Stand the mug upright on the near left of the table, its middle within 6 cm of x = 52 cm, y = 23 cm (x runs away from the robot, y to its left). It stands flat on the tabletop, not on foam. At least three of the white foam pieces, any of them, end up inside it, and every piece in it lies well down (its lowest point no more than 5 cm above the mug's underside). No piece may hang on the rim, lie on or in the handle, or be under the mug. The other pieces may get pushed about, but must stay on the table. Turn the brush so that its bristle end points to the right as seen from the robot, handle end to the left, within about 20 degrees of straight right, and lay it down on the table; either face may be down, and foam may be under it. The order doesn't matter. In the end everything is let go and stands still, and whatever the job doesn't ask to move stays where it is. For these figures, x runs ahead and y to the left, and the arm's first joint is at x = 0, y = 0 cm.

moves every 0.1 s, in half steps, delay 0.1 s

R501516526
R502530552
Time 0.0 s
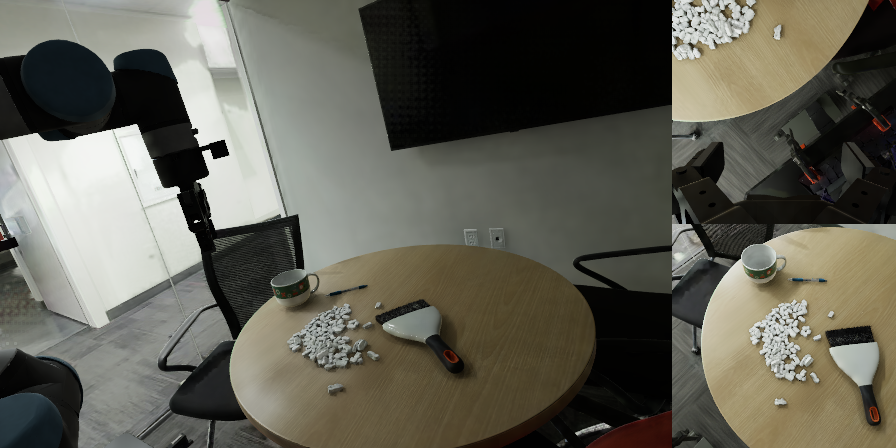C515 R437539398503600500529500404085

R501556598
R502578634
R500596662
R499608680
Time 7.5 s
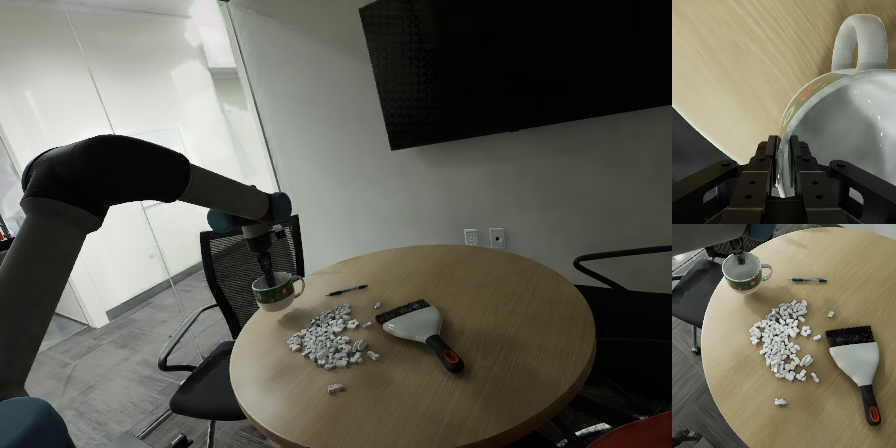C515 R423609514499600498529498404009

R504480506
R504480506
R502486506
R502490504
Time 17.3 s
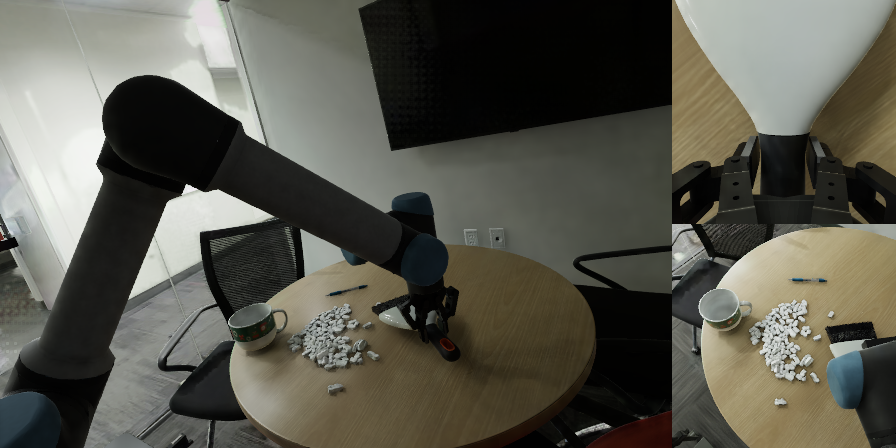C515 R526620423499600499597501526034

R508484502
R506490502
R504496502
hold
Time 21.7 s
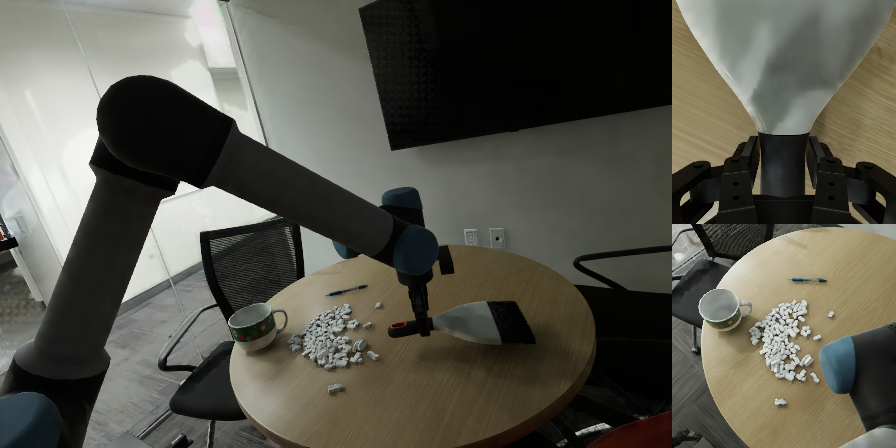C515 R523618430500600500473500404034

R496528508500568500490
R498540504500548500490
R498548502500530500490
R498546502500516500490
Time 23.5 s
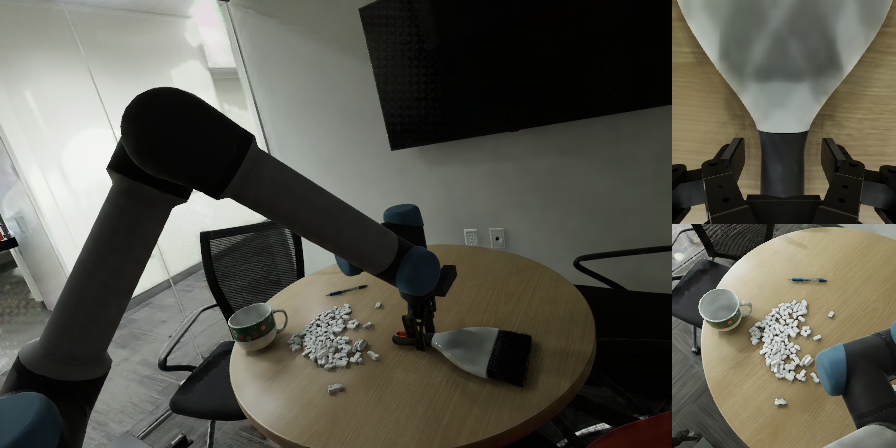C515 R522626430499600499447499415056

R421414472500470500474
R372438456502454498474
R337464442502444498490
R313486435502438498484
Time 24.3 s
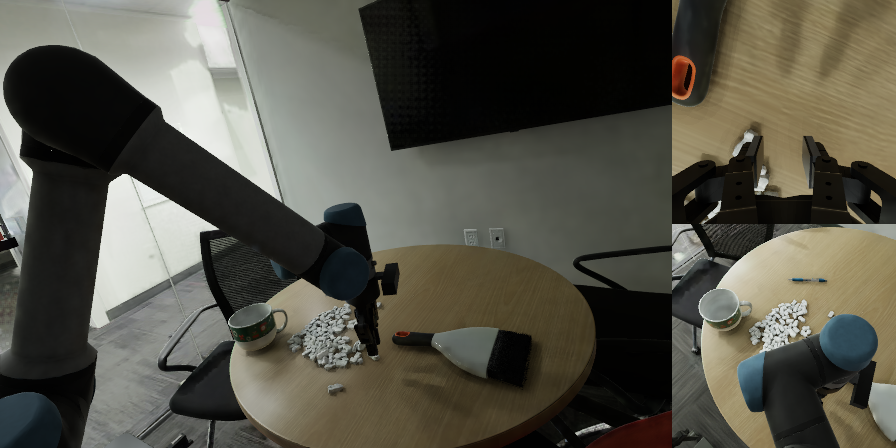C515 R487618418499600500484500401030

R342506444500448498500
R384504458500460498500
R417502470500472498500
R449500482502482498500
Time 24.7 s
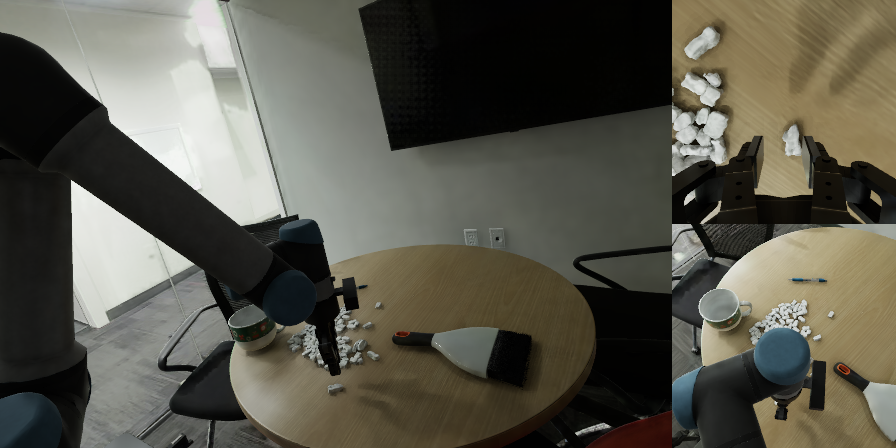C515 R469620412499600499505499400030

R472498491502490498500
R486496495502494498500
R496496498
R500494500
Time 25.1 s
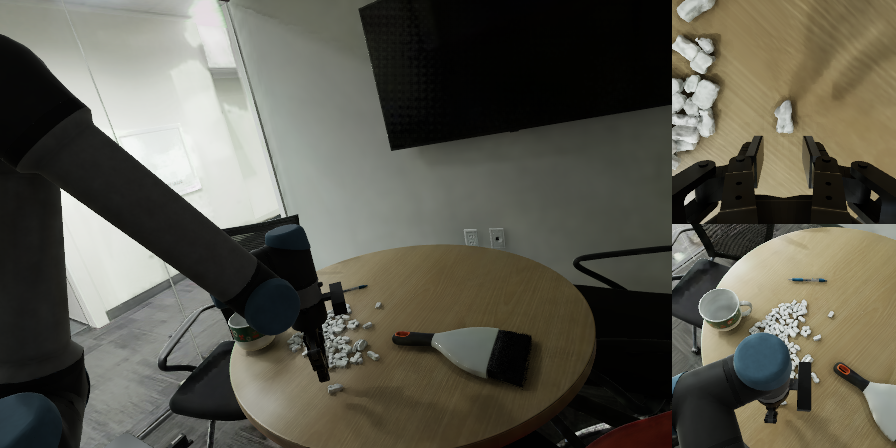C515 R466620410500600500509500400030

R500494502
R502494502
R502496502
hold
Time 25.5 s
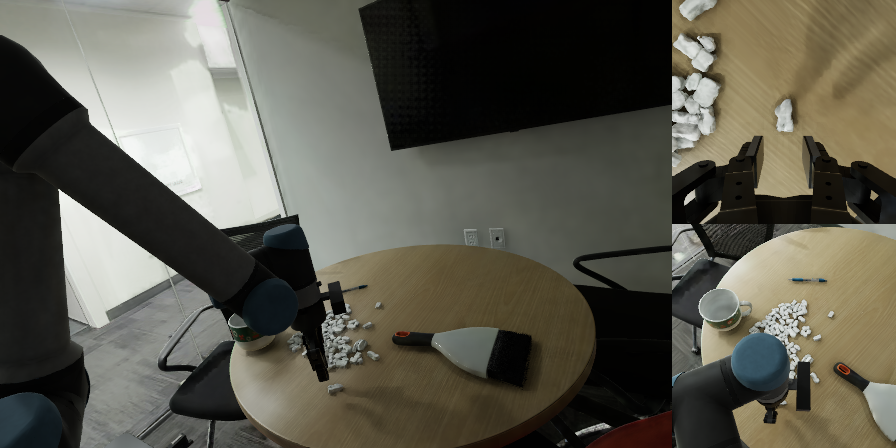C515 R466619411500600500509500400030

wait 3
R514524499
R528548499
R528558499
R522560499
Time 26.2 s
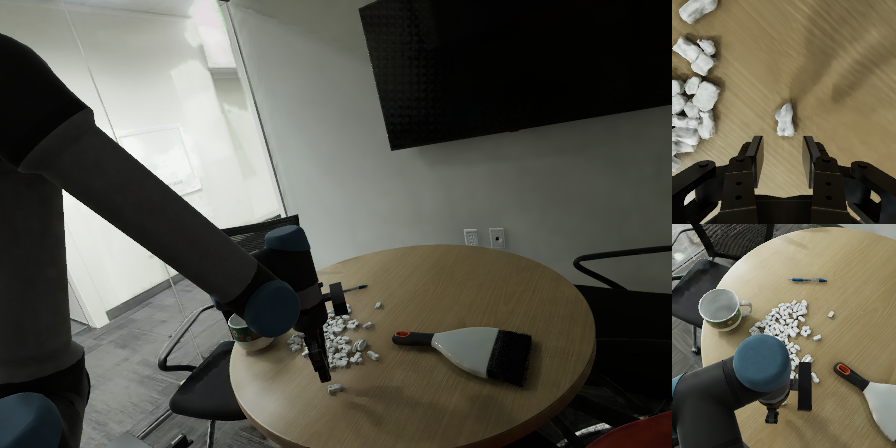C515 R467622411500600500509500400030

R514550499
R508538498
R506526498
R504518498
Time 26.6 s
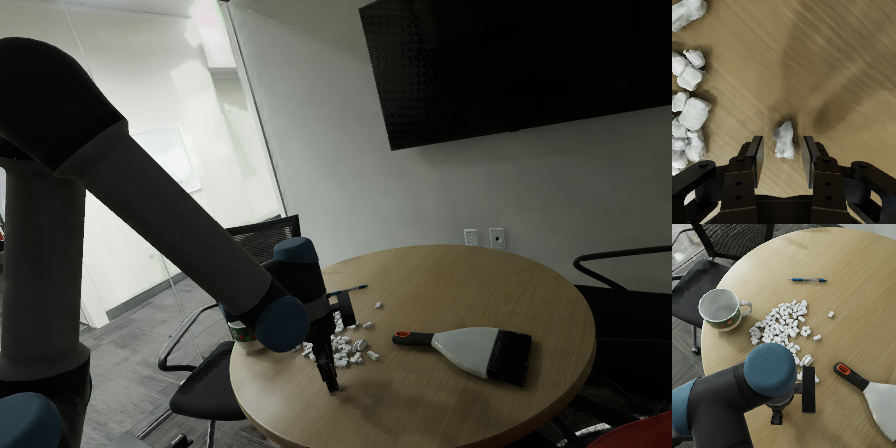C515 R469627411500600500509500400030

R502512498
R502508498
R500506498
R500504498
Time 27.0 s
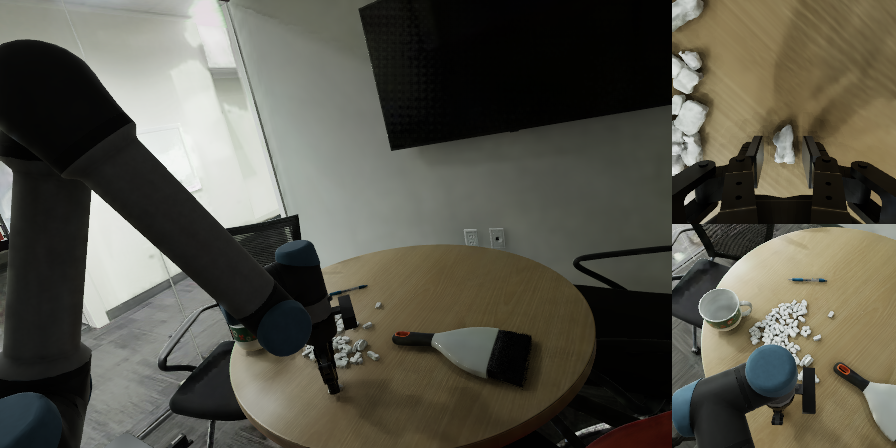C515 R469628411500600500509500400030

R500504498498500502470
R502502498498500502470
R502502500498500502470
hold
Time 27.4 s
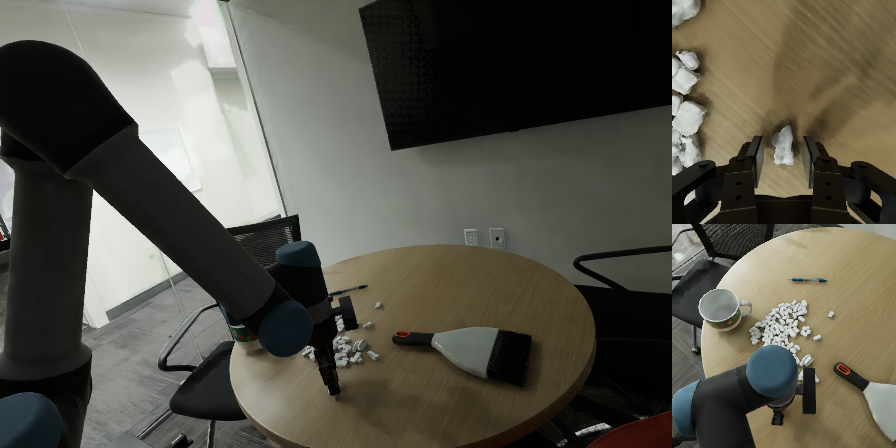C515 R469629411500600500509500400024

R500500500500500500481
R500500500500500500488
R500500500500500500489
R500500500500500500489
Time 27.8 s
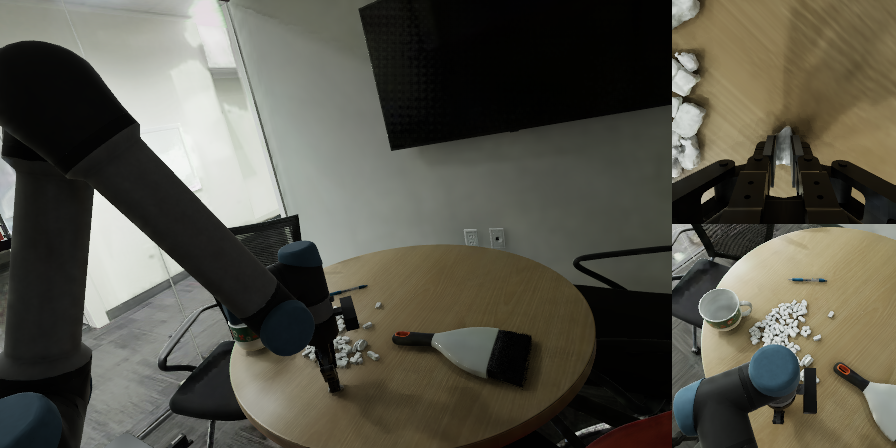C515 R469629411500600500509500400011

R500472500
R500446500
R473426527
R447416556
R416416590
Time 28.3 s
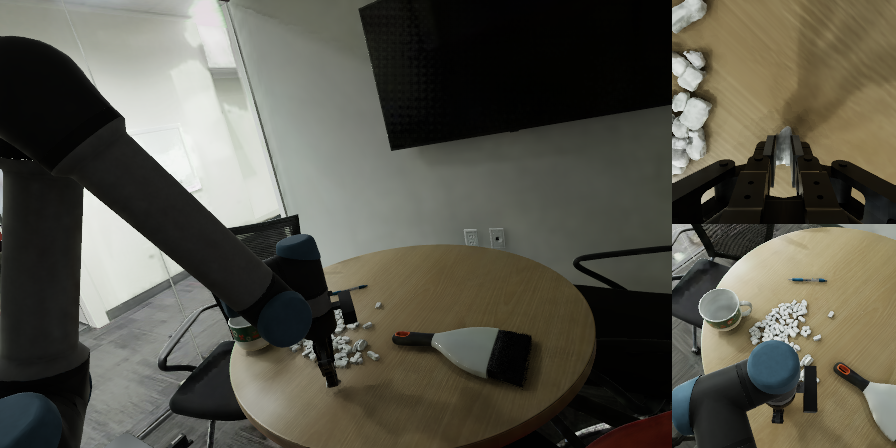C515 R468624411499600499509499400011

R392418615
R376422632
R367424642
R361426646
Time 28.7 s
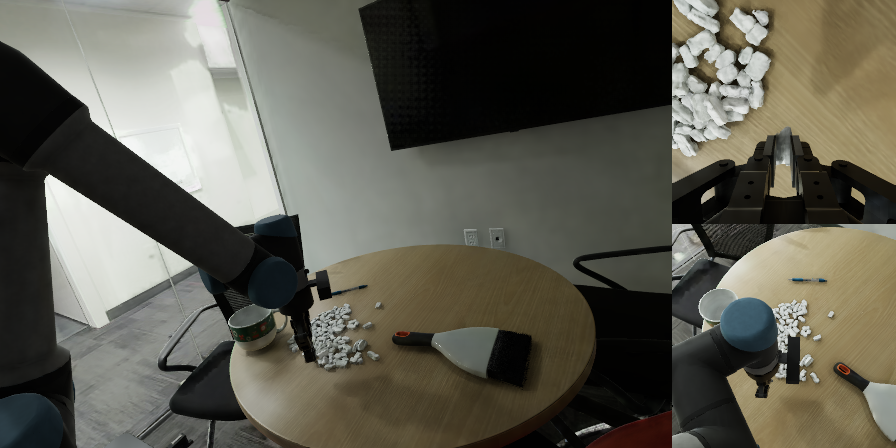C515 R455614426499600499509499400011

R359428649
R355436651
R353442653
R353454651
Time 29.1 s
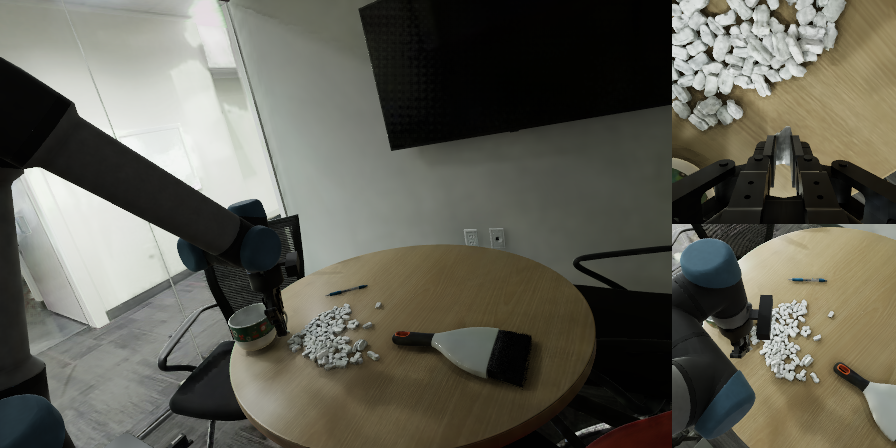C515 R440607441499600499509499400011

R353466651
R370478632
R386488615
R416494584
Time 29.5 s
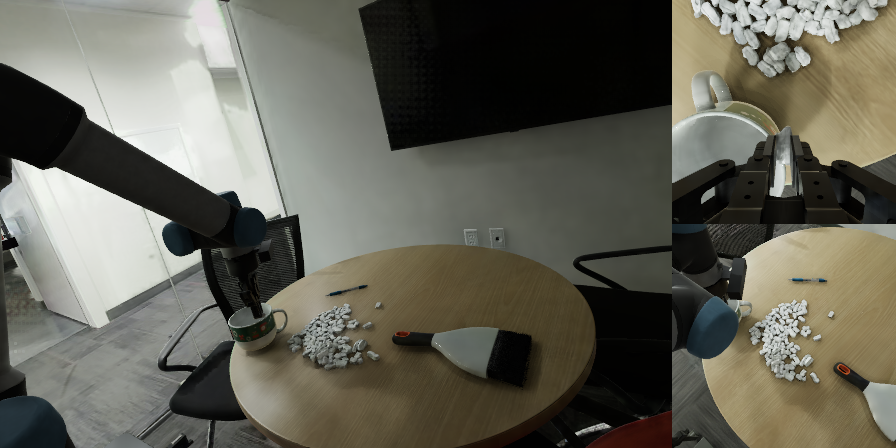C515 R422602461500600499509499400011

R439496561
R460498538
R477498523
R485500511
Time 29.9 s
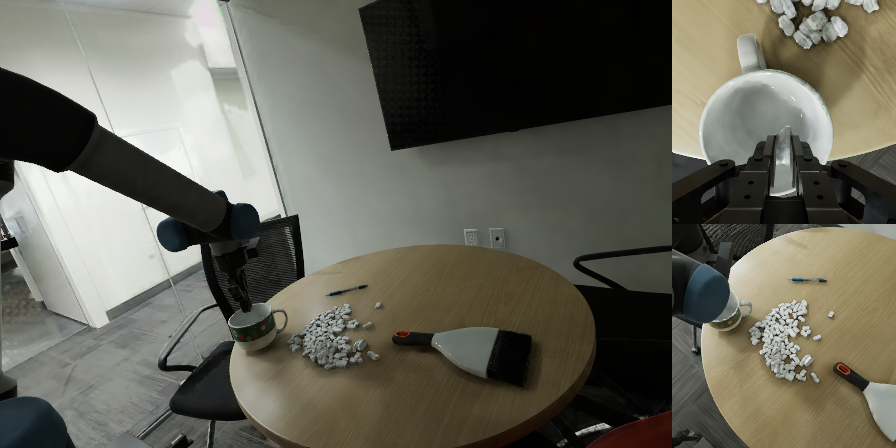C515 R415602468500600499509499400011

R492500506
R496500504
R496500502
hold
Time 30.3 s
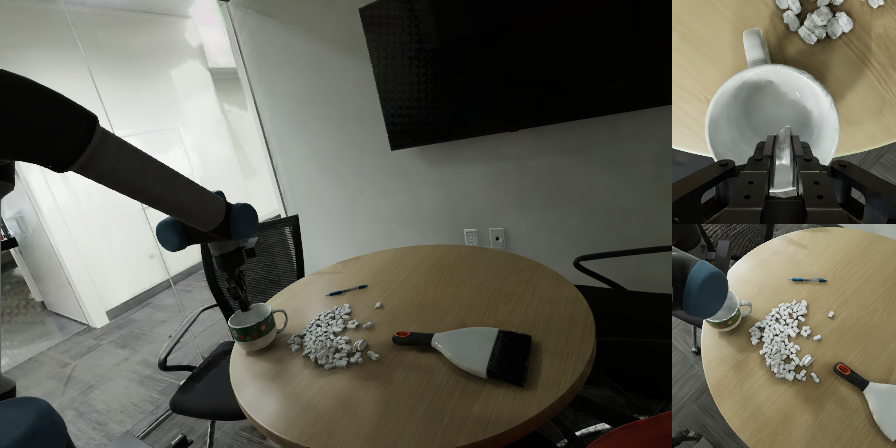C515 R415602468500600499509499400011

hold
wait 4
R504534508
R507566518
R507596516
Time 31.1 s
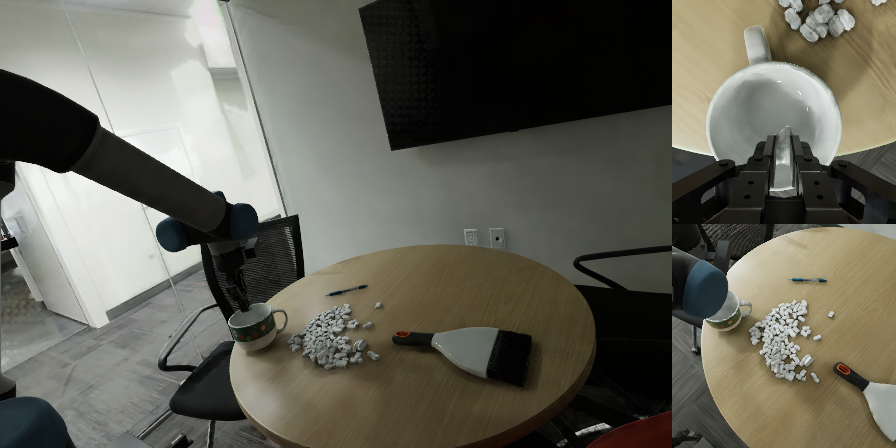C515 R414604469500600500509500400011

R505616514
R504600508
R500578502
R500552498500500500514
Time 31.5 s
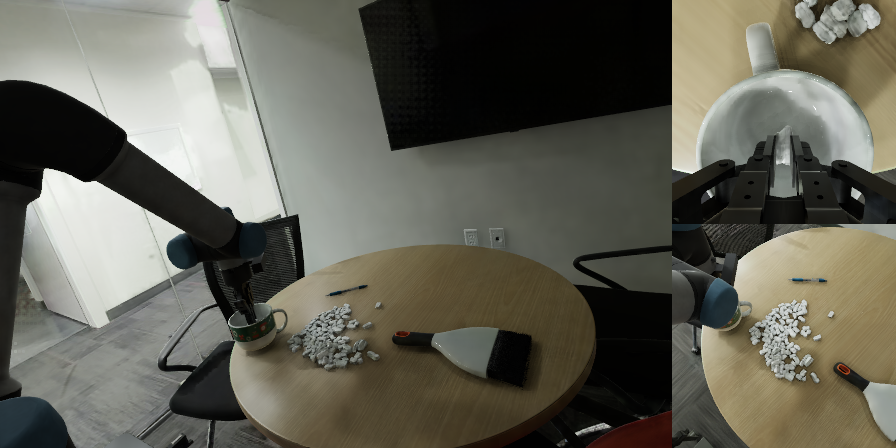C515 R415616471500600500509500400011

R498530498500500500511
R498518496500500500511
R498510496500500500511
R498506496500500500508
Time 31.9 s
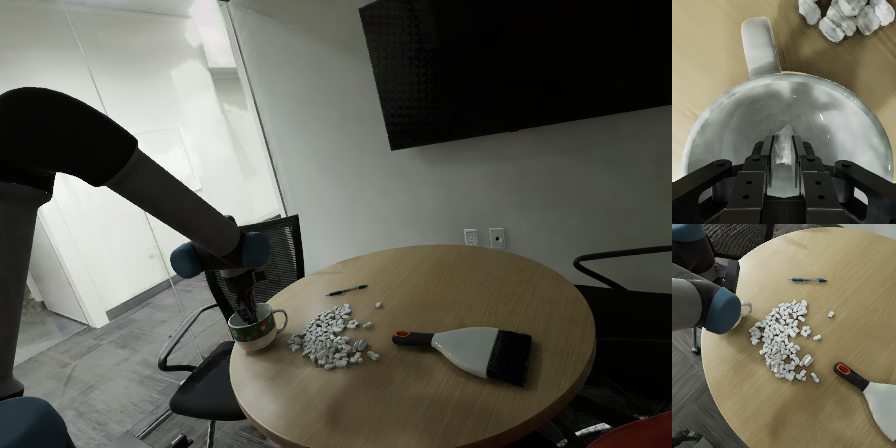C515 R415619471500600500509500400022

R498504496
R498504496
hold
hold
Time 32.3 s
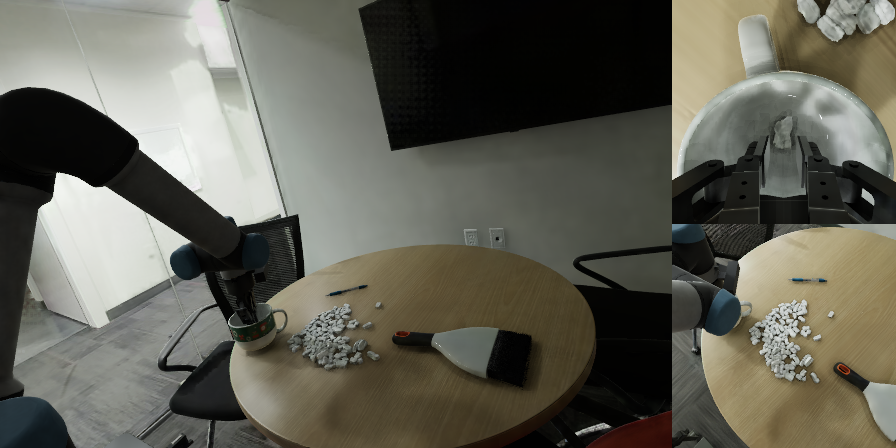C515 R415620471500600500509500400021

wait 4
R502472502
R502446502
R502414502
R502388504
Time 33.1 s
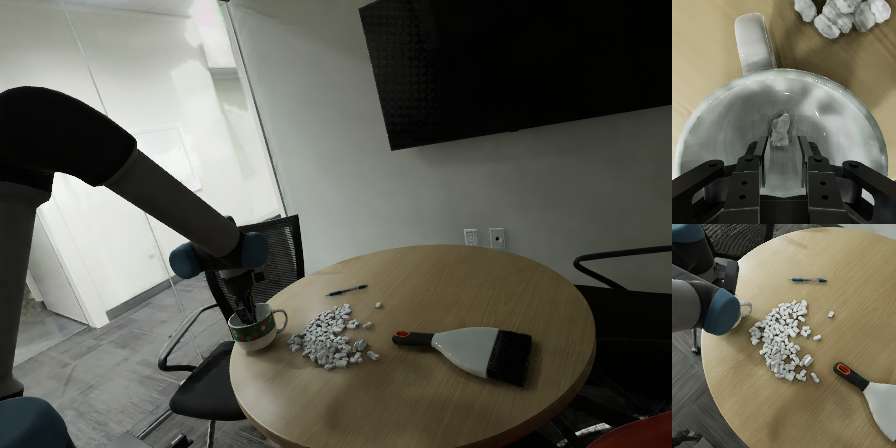C515 R415617470499600499509499400021

R544390510500488498509
R583400516502476498509
R635430522502462498509
R673458526502450500509
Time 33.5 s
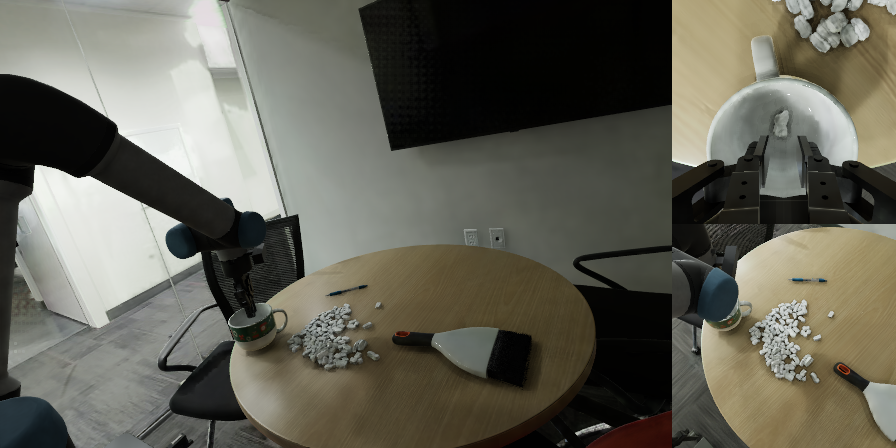C515 R420606471500600499515499401027

R697486529502446500500
R711508530500444500500
R715526528500444500500
R717536528500444500500
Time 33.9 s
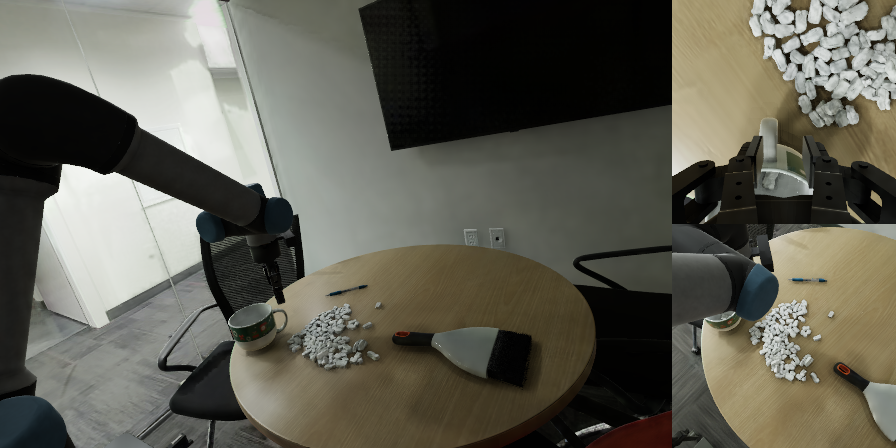C515 R443605475499600500537500407030

R719544529500444500500
R719548529500444498500
R717548528500444498500
R713550526500444498500
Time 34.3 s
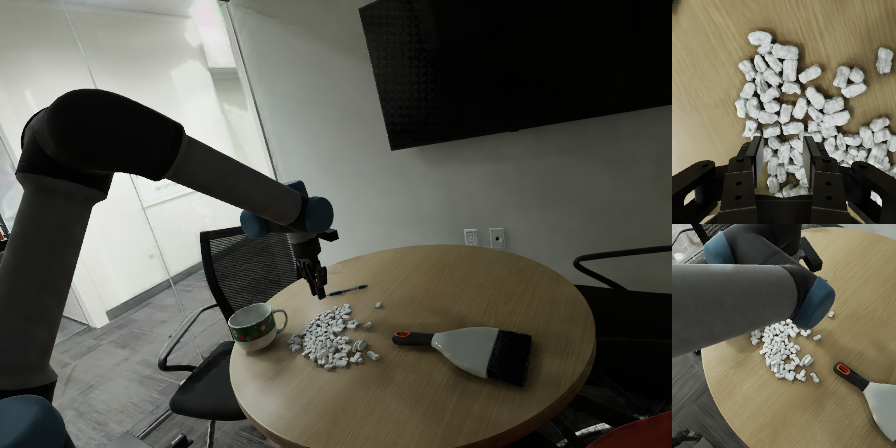C515 R466609478499600499555500417030

R687544523500450500500
R663538520500458500500
R623528514500468500500
R590520510500478500500
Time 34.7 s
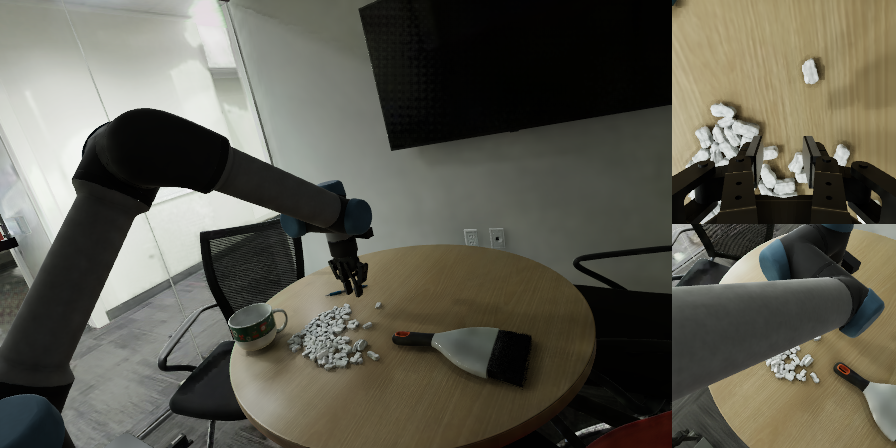C515 R490616481500600499573500431030

R558510507502486500500
R534504504502492500500
R520502501
R512500501
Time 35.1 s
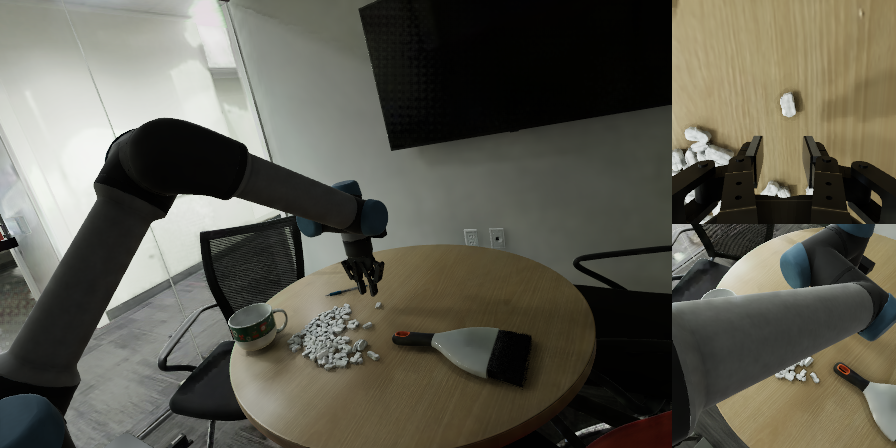C515 R496617482500600500577500436030

R508498500
R508498500
R506498500
R504498500
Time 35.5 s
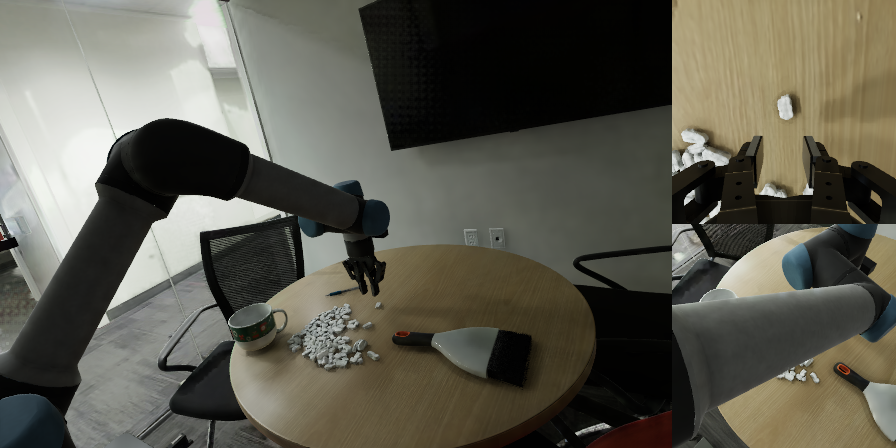C515 R497617482500600500577500436030

hold
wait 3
R506516510498490500500
R513530519498482500500
R519548523498476500500
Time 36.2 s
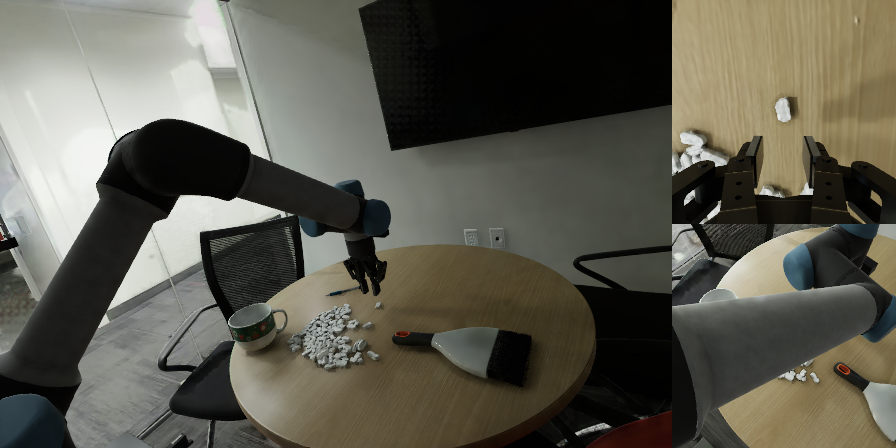C515 R498618483500600500578500437030

R519560525500474500500
R513562519500480500500
R507558514500486500500
R504546508500492500500
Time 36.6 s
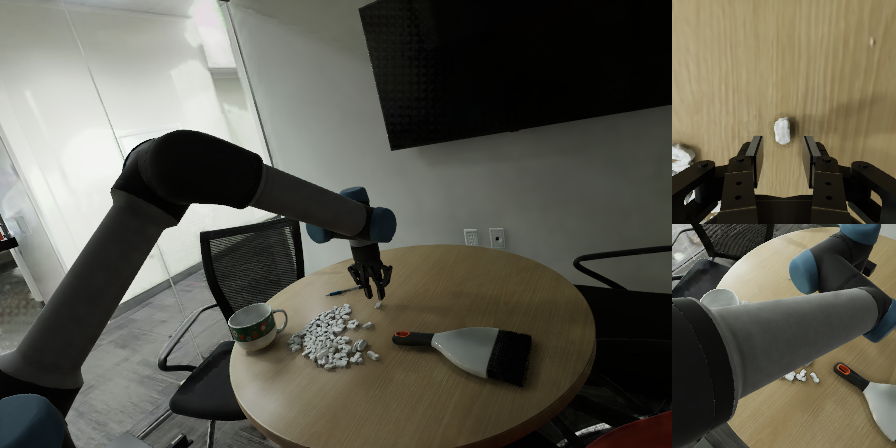C515 R501625485500600500584500445030

R500536506
R498524504
R498516502
R498508502
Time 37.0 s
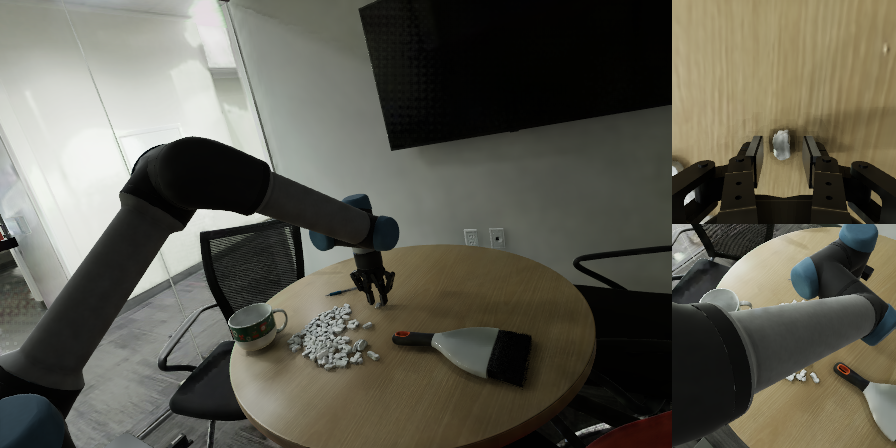C515 R501629486500600500584500446030

R498504502
R498502502
hold
R498502502500500500470
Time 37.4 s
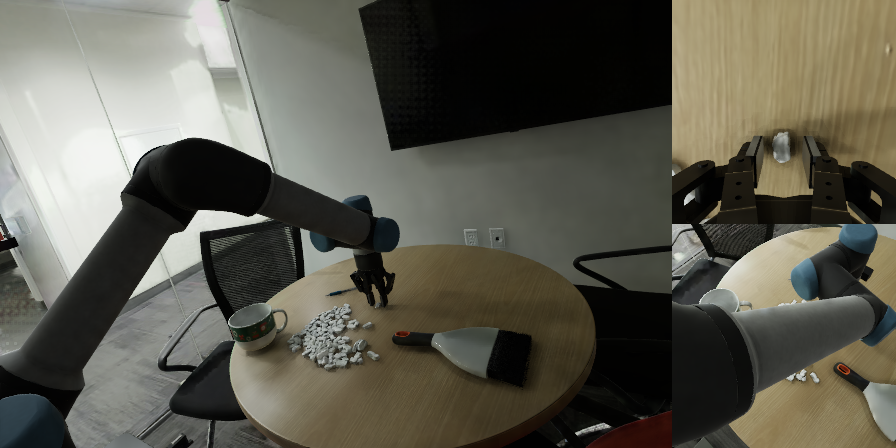C515 R501629486500600500584500447030

R498502502500500500470
R498500500500500500470
hold
R500500500500500500481
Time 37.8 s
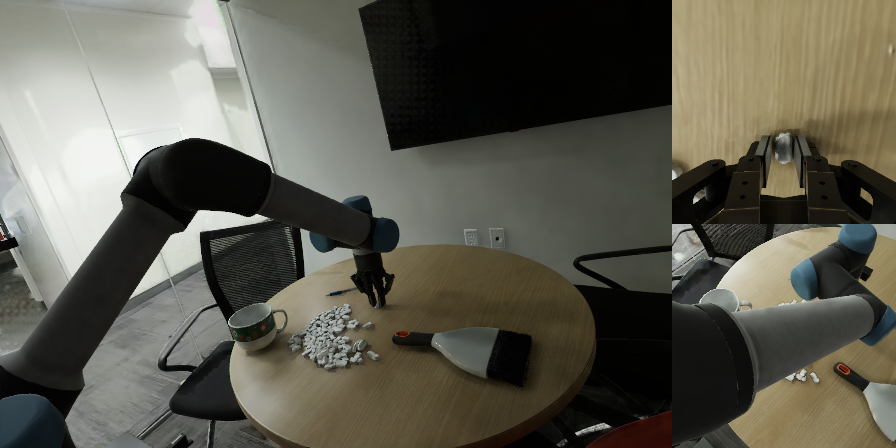C515 R501629486500600500585500447010

R500500500500500500490
R500500500500500500491
R500500500500500500492
R500472500500500500492
R500446500
R458426492
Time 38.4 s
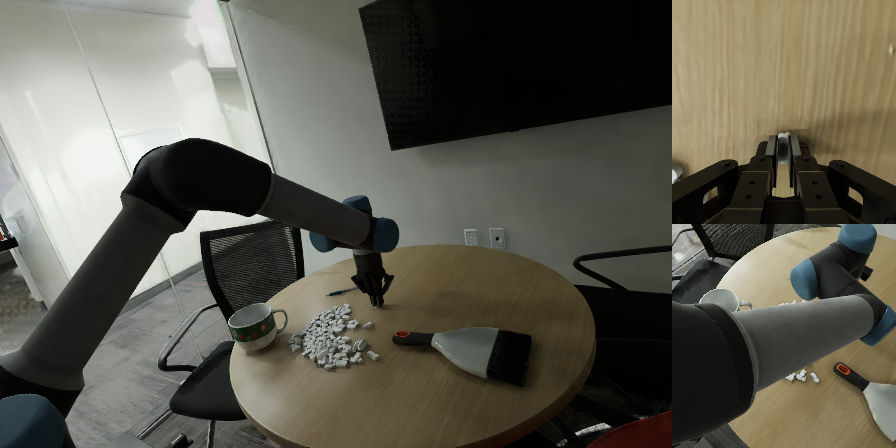C515 R500628486500600500585500447008

R419412486
R369412478
R331418470
R307424465
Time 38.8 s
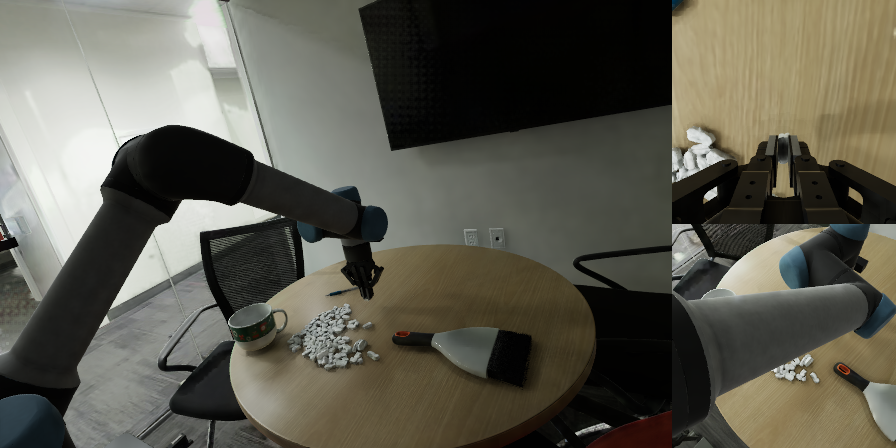C515 R490619484500600500585500447008

R296426462
R288428460
R286430458
R282436458
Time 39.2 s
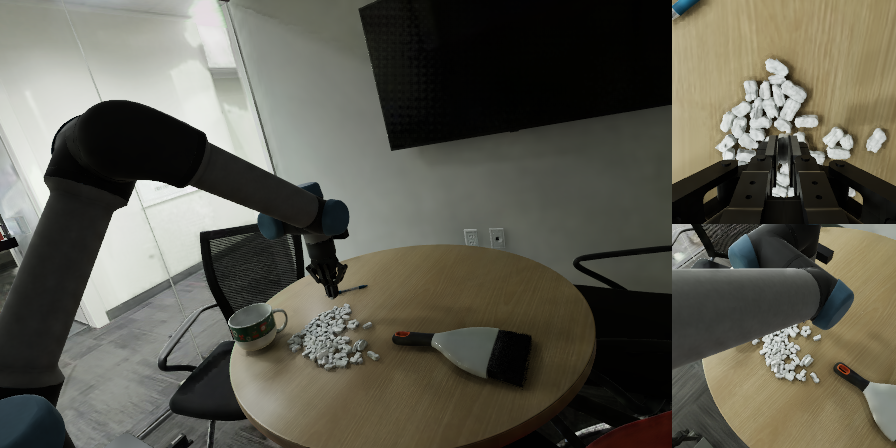C515 R468611481500600500585500447008

R282442458
R280454457
R282464458
R306474461
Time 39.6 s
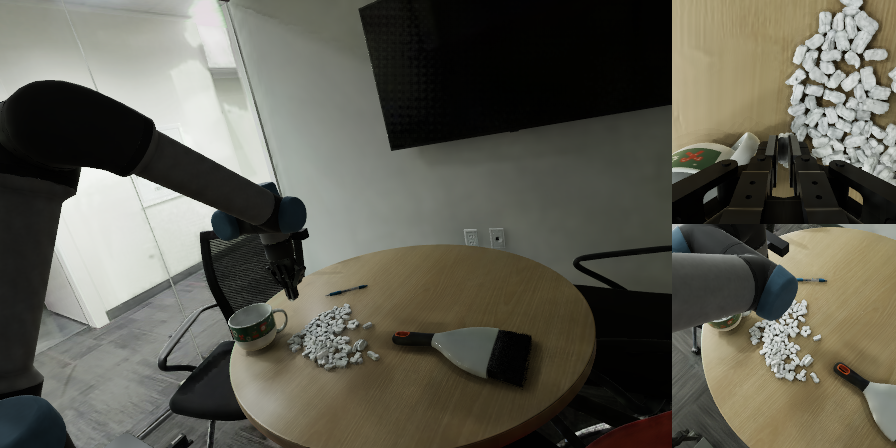C515 R439604475500600500585500447008

R329484466
R371490474
R407492480
R443494487
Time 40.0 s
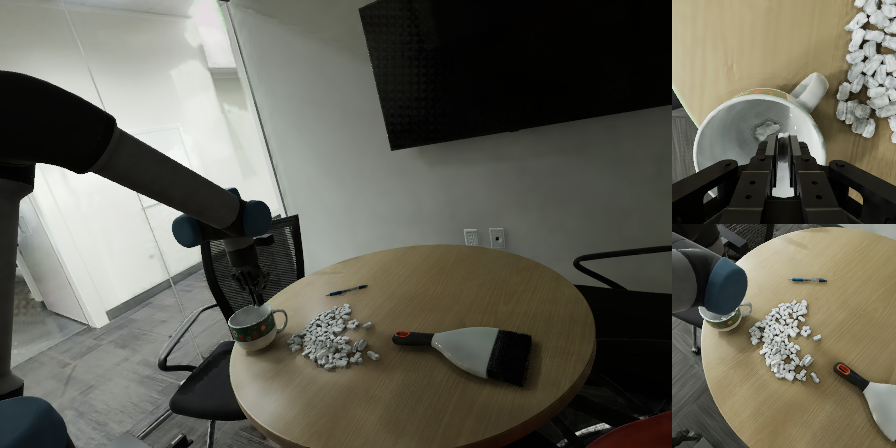C515 R419603472500600500585500447008

R466496490
R482496495
R492496496
R496496498
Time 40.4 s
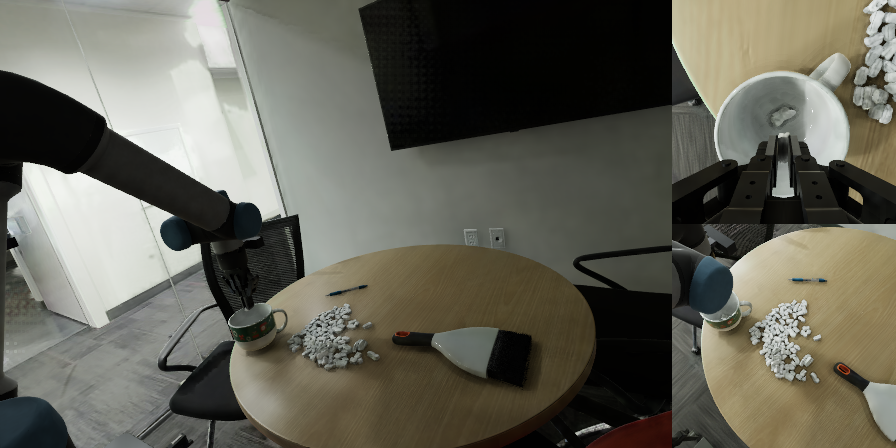C515 R415603471500600500585500447008

R498496498
R498496498
hold
hold
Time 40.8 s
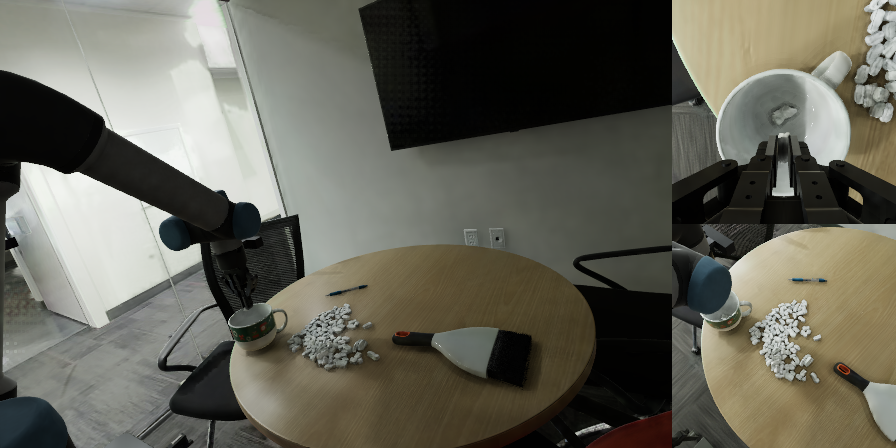C515 R415602471500600500585500447008

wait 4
R500536500
R500570500
R500600500
R500618500
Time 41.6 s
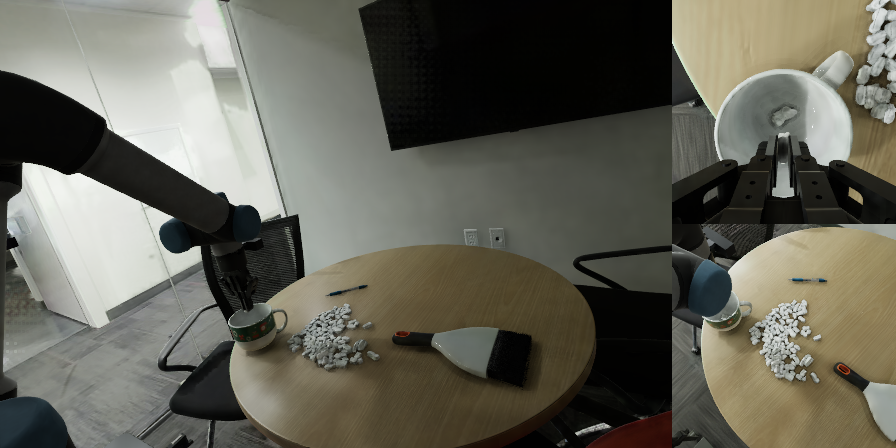C515 R415606471500600500585500447008

R500602498
R500580498
R498554498498500500514
R500534498498500500511
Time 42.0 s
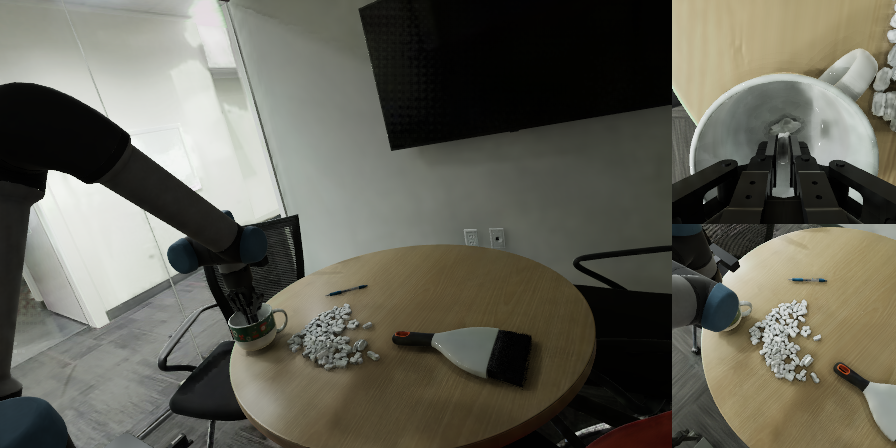C515 R415617471500600500585500447008

R500522498498500500511
R500514498498500500511
R500510498498500500506
R498508498
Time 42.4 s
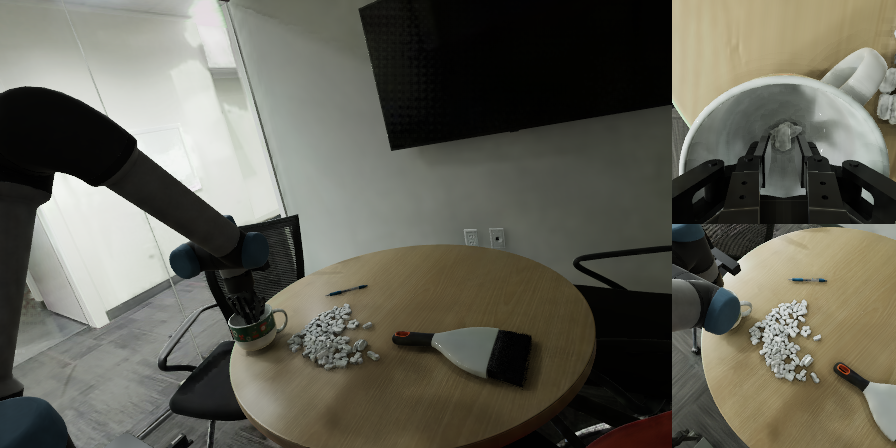C515 R415619471500600500585500447020

R498506498
R500504498
hold
hold
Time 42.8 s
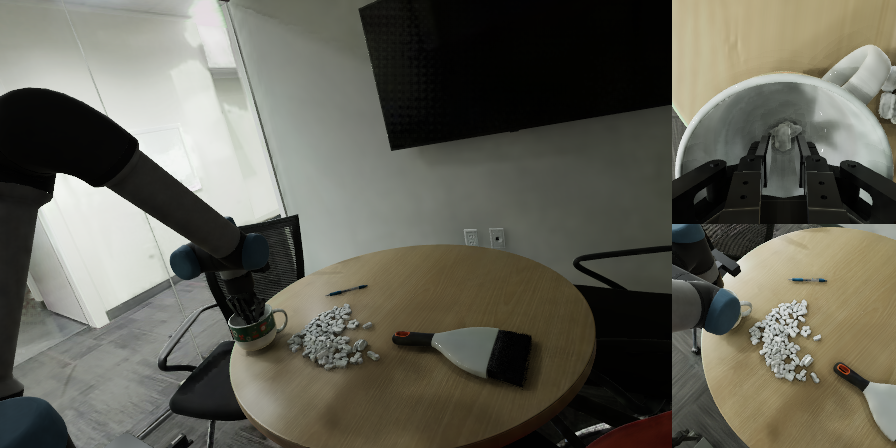C515 R415620471500600499585499447019

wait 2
R500472500
R500446500
R500412502
R502388504
R546390496502504500511
